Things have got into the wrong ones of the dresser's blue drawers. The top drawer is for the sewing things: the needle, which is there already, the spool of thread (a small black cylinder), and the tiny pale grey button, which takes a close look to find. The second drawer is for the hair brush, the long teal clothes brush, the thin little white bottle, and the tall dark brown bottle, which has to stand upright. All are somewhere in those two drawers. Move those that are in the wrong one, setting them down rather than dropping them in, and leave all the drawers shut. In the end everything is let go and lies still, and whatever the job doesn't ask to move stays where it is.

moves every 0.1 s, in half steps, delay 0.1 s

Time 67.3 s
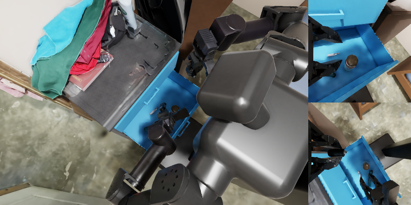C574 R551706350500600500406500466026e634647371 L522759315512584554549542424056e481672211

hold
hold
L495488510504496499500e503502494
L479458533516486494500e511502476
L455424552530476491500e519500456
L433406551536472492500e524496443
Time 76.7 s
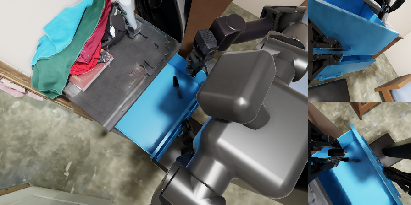C574 R551706350500600500406500466026e634647371 L548745295500564577565558451015e503670182

L516502491
L516502491
L517502489
L517502489
L517502489
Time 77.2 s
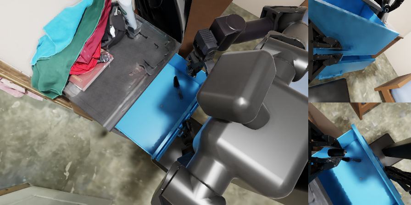C574 R551706350500600500406500466026e634647371 L549745294500564577565558451015e503670182

L516502491
L516502491
L516502491
L516502491
L514502492
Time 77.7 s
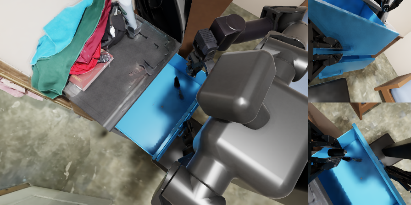C574 R551706350500600500406500466026e634647371 L550745293500564577565558451015e504670182

L513502493
L513502493
L512502495
L512502495
L510502493
L510502493
L512502495
L509502495
L509502495
L509502495
R494508503e497506497 L509502495
R481528506499504501490e490522493 L509502495
R464556508496508504490e479544484 L507502496
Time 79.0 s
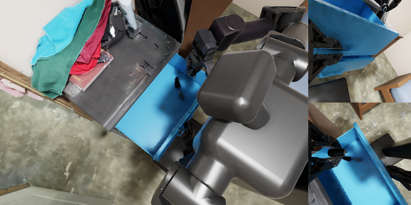C574 R550707351500600500406500466026e633649371 L550745293500564577565558451015e504670182

R450582502494508503490e466564474 L507502496
R440602490494504503490e449574471 L509502495
R429614473494498503490e433578469 L509502495
R428620457496492498490e421574467 L507502496
R429614443499486496490e411566468 L507502496
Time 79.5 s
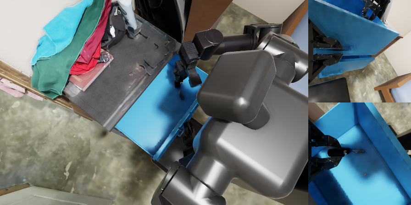C574 R536731349497600497405497469026e622664365 L550745293500564577565558451015e504670182

R433600436502480496490e411554471 L509502495
R442582439504478499490e419540474 L509502495
R454560453504482499490e437526479 L507502496
R473536471503488497490e458514487 L507502496
R488514490e482506495 L509502495
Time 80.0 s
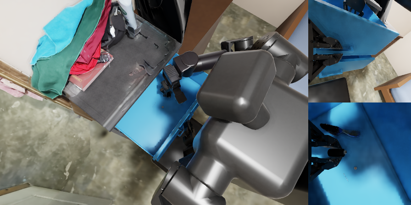C574 R522752336500600499411500455026e604676358 L550745293500564577565558451015e504670182

R497502497 L509502495
L507502496
L507502496
L507502496
L507502496
L509502495
L507502496
L507502496
R500504500 L507502496
R500508500 L507502496
R500512500 L509502495
R501512499 L507502496
